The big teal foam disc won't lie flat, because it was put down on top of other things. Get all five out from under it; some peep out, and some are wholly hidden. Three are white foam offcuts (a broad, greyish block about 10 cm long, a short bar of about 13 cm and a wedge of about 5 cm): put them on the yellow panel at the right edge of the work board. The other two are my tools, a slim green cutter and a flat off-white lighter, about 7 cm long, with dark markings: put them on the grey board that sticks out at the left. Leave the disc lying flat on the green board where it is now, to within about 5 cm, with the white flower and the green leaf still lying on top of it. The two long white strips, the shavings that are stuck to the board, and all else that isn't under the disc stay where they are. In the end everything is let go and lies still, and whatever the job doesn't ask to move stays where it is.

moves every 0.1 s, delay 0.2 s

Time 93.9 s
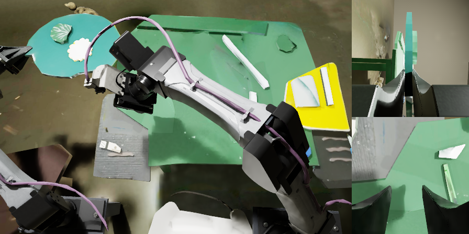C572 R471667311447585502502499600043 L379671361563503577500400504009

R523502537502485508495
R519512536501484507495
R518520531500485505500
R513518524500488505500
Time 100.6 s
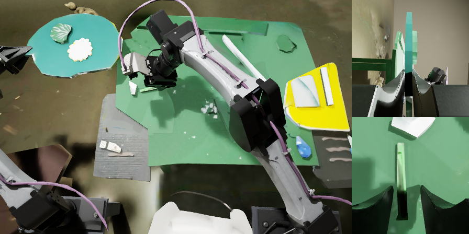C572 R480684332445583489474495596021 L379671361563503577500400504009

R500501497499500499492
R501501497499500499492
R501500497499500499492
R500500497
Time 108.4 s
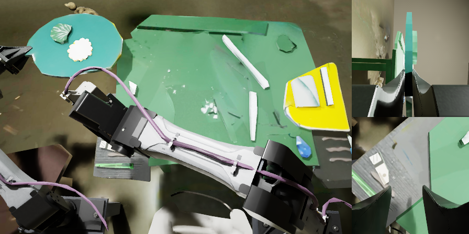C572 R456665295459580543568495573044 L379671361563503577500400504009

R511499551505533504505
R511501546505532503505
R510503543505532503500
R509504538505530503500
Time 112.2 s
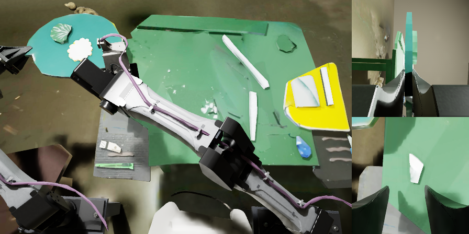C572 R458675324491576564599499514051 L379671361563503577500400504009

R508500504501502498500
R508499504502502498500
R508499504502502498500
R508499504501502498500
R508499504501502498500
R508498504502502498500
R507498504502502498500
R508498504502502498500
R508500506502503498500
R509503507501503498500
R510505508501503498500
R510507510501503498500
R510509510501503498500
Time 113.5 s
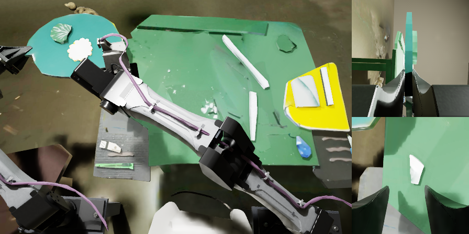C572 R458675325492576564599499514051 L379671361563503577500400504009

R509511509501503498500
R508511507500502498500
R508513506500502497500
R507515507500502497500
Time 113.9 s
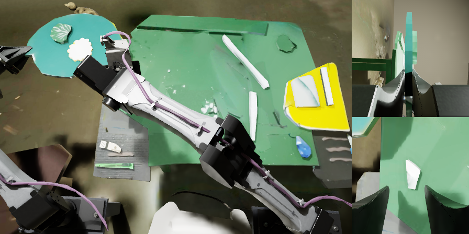C572 R459676327492576565599500512051 L379671361563503577500400504009

R505514507
R504510508
R503505509
R502502510
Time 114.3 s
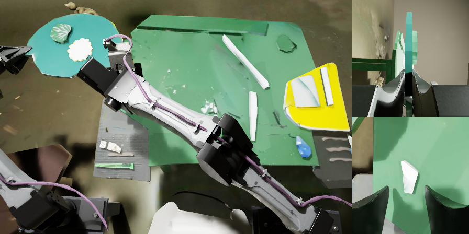C572 R460682327495577563599497512051 L379671361563503577500400504009

R502504511
R502503509
R503504507
R503504505500500500500
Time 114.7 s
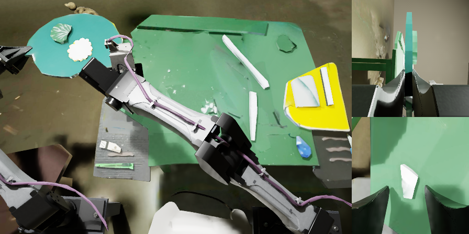C572 R460683328495577564599497511051 L379671361563503577500400504009

R504504504
R505507503
R506510502498500498500
R506510501
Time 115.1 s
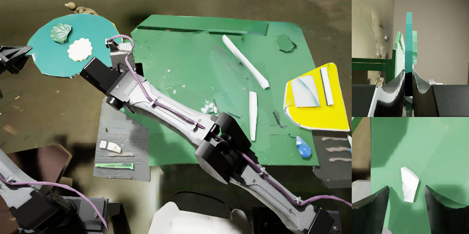C572 R460683329494577564599499511051 L379671361563503577500400504009

R506512501498500498500
R506513501
R507515500497500498500
R508518499496500497500
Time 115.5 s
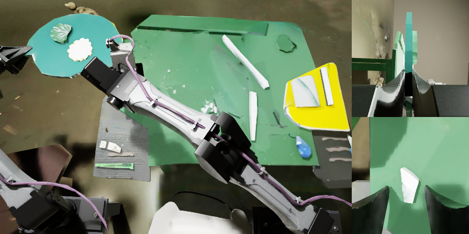C572 R459684329493577563599499511051 L379671361563503577500400504009

R509521498495500497500
R500500500500500500500
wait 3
R500501500500500500495
R501501500500500500495
R501501500500500500494
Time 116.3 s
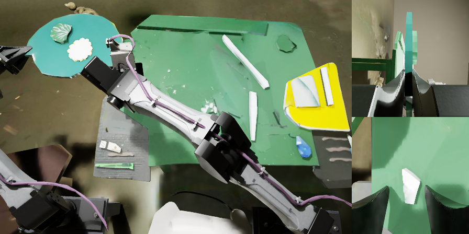C572 R459684329493577563599500511049 L379671361563503577500400504009

R501501500500500500494
R501501500500500500494
R501501500500500500494
R502501500500500499494
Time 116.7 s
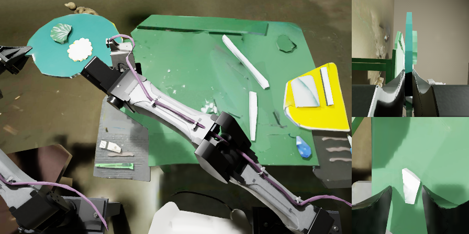C572 R459684329492577563599500512040 L379671361563503577500400504009

R503502499500500499494
R502501500500500499494
R503502499499500499494
R503501499499500499494
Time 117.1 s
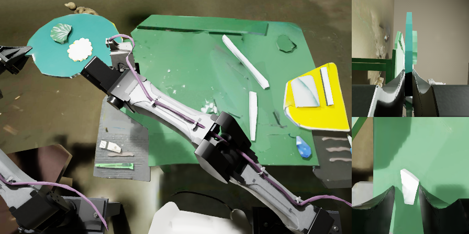C572 R459684330492577564599501512032 L379671361563503577500400504009

R503501499499500499494
R503501499499500499494
R503501499499500499494
R503501499499500499494
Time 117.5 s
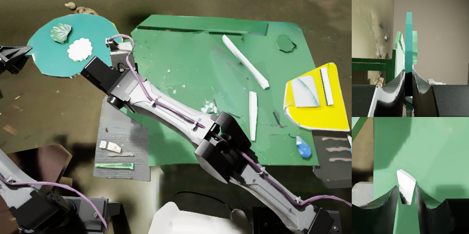C572 R459684330492577564599501512023 L379671361563503577500400504009

R502501499499500499494
R502501499499500499494
R501501499499500499495
R501501499499500499507
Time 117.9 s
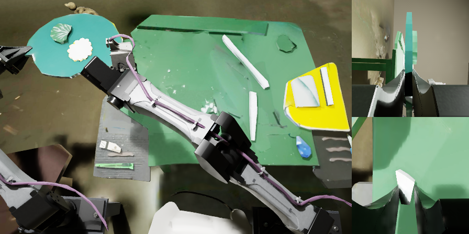C572 R459684330492577564599500512021 L379671361563503577500400504009

hold
hold
hold
hold
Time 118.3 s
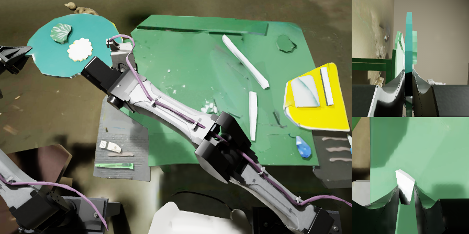C572 R460684329493577563599499512021 L379671361563503577500400504009

R498500502
R499500502
hold
hold
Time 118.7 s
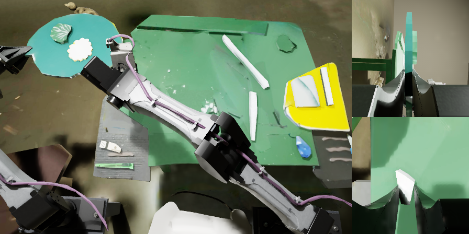C572 R459684329493578563599499512021 L379671361563503577500400504009

R503486498
R507472495
R507471494
R512459493
R516448492503500503500
R515444493503500504500
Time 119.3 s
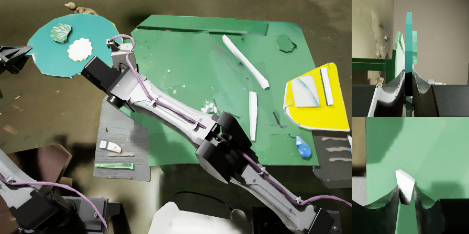C572 R462683327496579561599496512021 L379671361563503577500400504009

R519443496505501505500
R526449495504501504500
R537462493503501502500
R541468494503501502500
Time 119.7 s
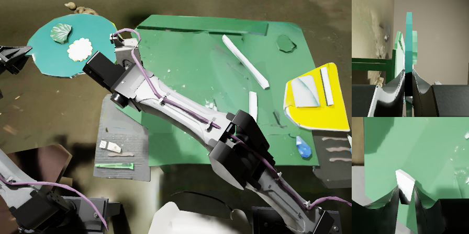C572 R468672324495579561599498511021 L379671361563503577500400504009

R544474494503501502500
R544478493502501502500
R544481492
R543482492
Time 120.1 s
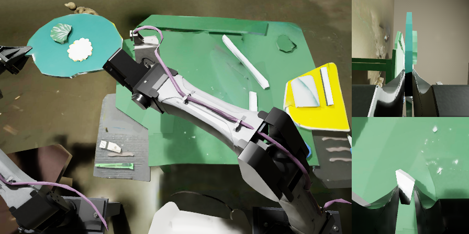C572 R482669322496579561600499508021 L379671361563503577500400504009

R543483492503499501500
R544483492503499501500
R544484491
R544485491503500501500
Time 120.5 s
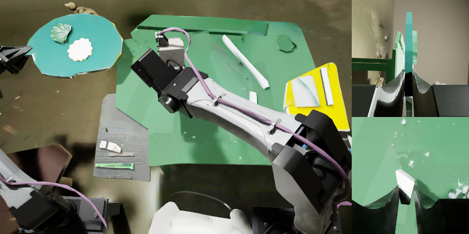C572 R496668320496579561600499507021 L379671361563503577500400504009

R543486491
R543488491
R543489491
R544489491502499501500
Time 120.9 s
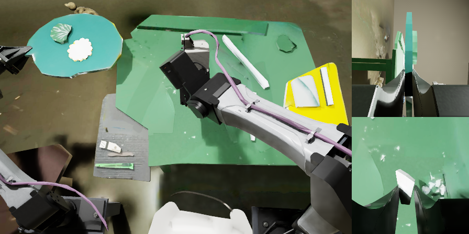C572 R510667318497579562600500505021 L379671361563503577500400504009

R543490490
R542490490
R542491490502498500500
R542492490
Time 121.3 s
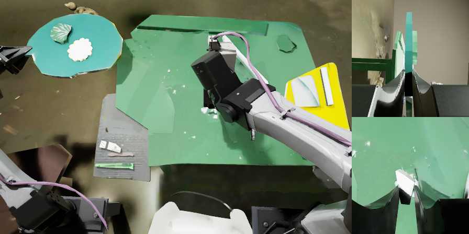C572 R525667316498579562600500503021 L379671361563503577500400504009

R541493490
R541494489502498500500
R540495489502498500500
R540495490502498500500
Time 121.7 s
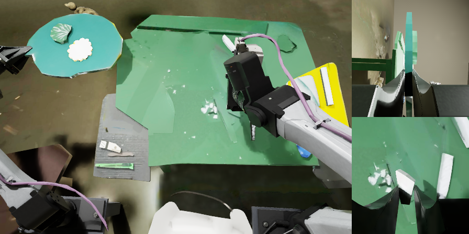C572 R539666314499579561600500501021 L379671361563503577500400504009

R540495490502497501500 L511500497500502500491
R539496489503497501500 L523501494500504500491
R538496489503496500500 L534502491500507500491
R537497488502496500500 L544498491501509500491
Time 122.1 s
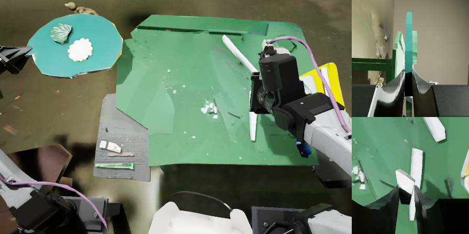C572 R554666312500579561600501498021 L380673360563503577500400504009

R538497489502496500500 L549492492502511501491
R537498489502495500500 L549489490502511501491
R536499488502495500500 L548489489502511501491
R535499488502494500500 L548491488502511501491
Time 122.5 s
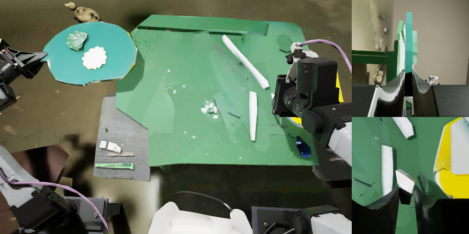C572 R569666309502579561600501496021 L394675357569503572499400505009

R535499488502494499500 L549493487502512500491
R534499488502494499500 L548493487502512500491
R533499488502494499500 L548493486500512499491
R533500488502494500500 L548493486500512499491
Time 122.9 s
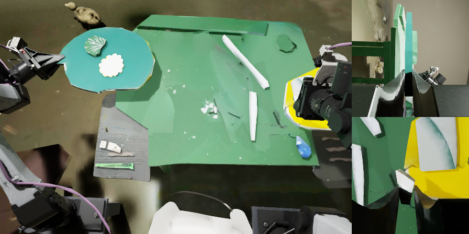C572 R583666307503579562600501494021 L409675354576503565501400503009

R533501488502494500500 L548492486501512500491
R532502489502494500500 L548492486500512500491
R530509491501494500500 L547493486501511500491
R527514494501494500500 L545494487502511500491
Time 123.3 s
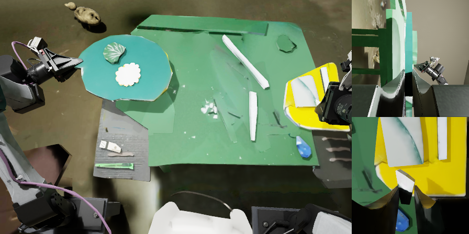C572 R598667304503578562600502492021 L424676350583503556500400505009

R516509498502494499500 L531495490501508500491
R509511500503494499500 L523502492500506500491
R505515501504494499500 L518506494500504500491
R504521497502496500500 L519509494500504500491
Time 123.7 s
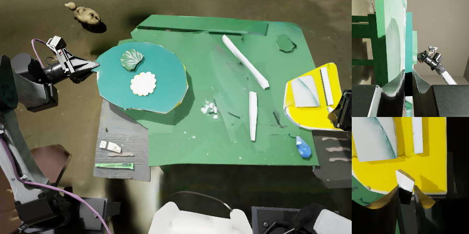C572 R606671302503579561600502494021 L435676347588502548501400503009

R498519492499496501500 L516511493499504499491
R495515493500497501500 L512517494498503499491
R496513496501497500500 L508521494495502498491
R495514495 L507522495495501499491
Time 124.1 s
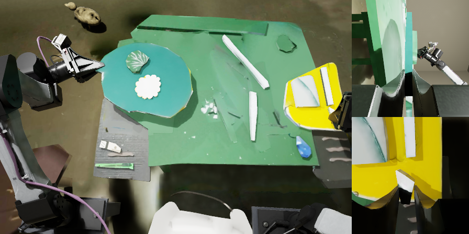C572 R608676303502578562600501495021 L438676347589501545502400499009

R494514494 L507518497497501499491
R495512495 L507516497
R495508495 L506514498
R494509495 L506514499
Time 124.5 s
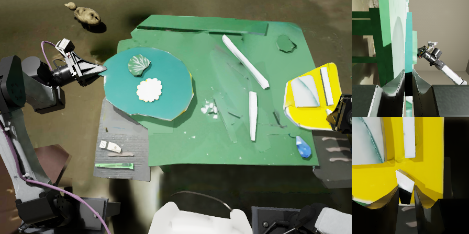C572 R609679303502578563600501496021 L439680346589502545501400501009

R494509495 L505514500
R494509495 L505513500
R493509494 L505511500
R493509493 L505508500
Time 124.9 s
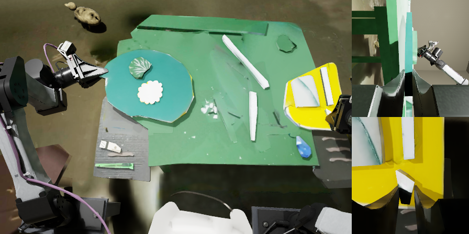C572 R609680303502577563600500496021 L439683345589502545501400501009

R493508492 L504507501
R493509492 L504507501
R493508492 L504507500
R493508492 L505508500
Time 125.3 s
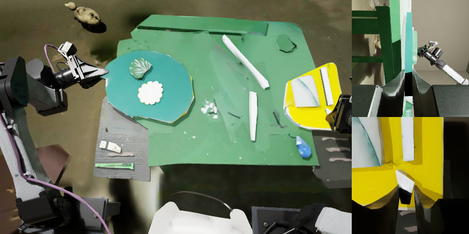C572 R609680303502577564600500496021 L439683345589502545501400501009

R493508492 L505508500
R493508492 L505508500
R493508492 L505507500
R493508492 L505507500
R493508492 L504506499
R493508492 L502505500
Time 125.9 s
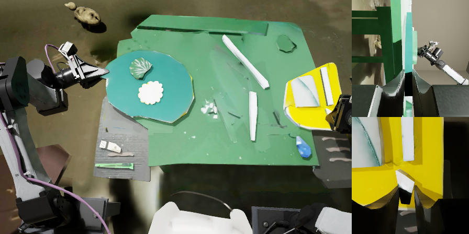C572 R609680303502577564600500496021 L440683345590502544501400501009

R493508492 L502504500
R493508492 L502505500
R493508492 L502505500
R493508492 L502504500
R493508492 L502504500
R493508492 L502504500
R493508492 L502504500
R493508492 L502504500
R493508492 L502504500
R493508492 L502504499
R493508492 L502503499
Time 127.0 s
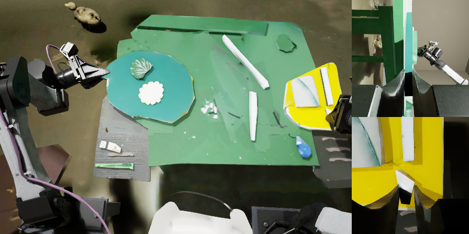C572 R609680303502577564600500496021 L440684346590502544501400502009

R493508492 L502503499
R493508492 L501503499
R493508492498499501514 L501502499499500500540
R493508492498499502511 L501502499499500500540
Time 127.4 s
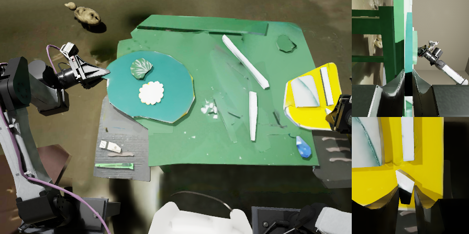C572 R609680303502577564600500496021 L440684346590502544501400502009

R494508492498499501507 L501502499499500500538
R497508492 L500501499500500500511
R498509491 L500501499500500500506
R498509492
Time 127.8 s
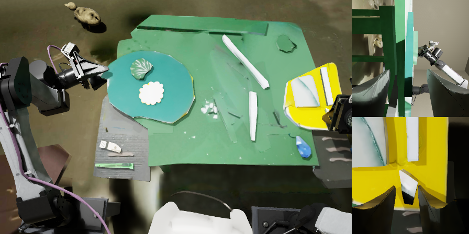C572 R608680303500576565600502498032 L441684345590502544501400503057

R498509491497500500500
R498509491497500500500
R498494489497500500515 L487498504500497500500
R498481486497500500515 L476496507500494500500
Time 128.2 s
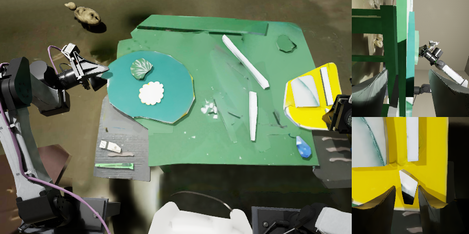C572 R608680303500576565600502498032 L441685345590502544501400503057

R501480489498501498509 L477496507500495500500
R506471497502501496500 L471495509500493500500
R508464503505501495500 L471494509500494500500
R509460505506500494500 L471493509500494500500
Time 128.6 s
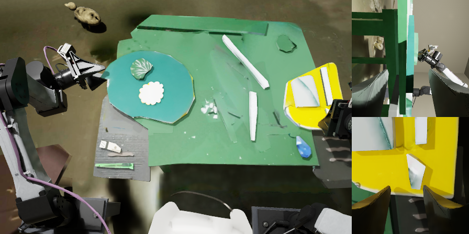C572 R605679297496581558600507498046 L436685347588502548500400503057

R509464508507500494500 L476493507501495501500
R508469506506500495500 L480493506501495501500
R507472505505500495500 L482492506502496501500
R507472505505500495500 L482491506503496501500
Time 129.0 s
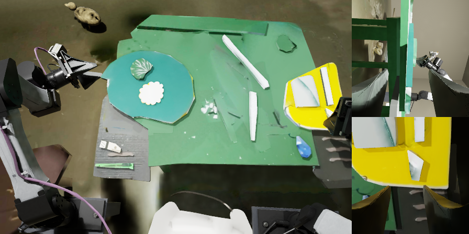C572 R605672297497581559600506497046 L430685348585502552499400506057

R507472506506499495500 L481490507503496501500
R507474506506500495500 L482491506503496501500
R506477506505500495500 L486491505502497501500
R505477506505499496500 L486492505502497501500
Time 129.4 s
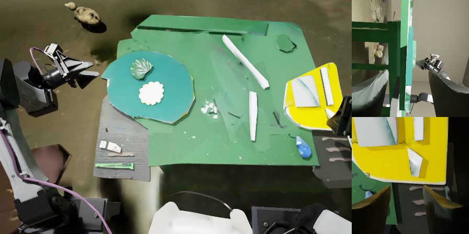C572 R606669296498580559600505497046 L427684350584502554500400504057

R505476505505499496500 L485492505502497501500
R506477505506499495500 L485491505502497501500
R505478506506499495500 L487492504502497501500
R505481506506500496500 L490492503
